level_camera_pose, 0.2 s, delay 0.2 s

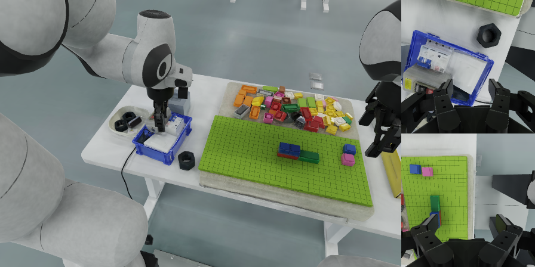R 358 412 366, 0 100 2, -26 1 -97, 85. L -119 565 571, -6 100 -1, -1 -1 -100, 53. Camera 679, 0 74 68, 100 0 0
R590603341500600502474501403085 L470641393494600499499499400053

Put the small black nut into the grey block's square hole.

L440644414483598487550497414053
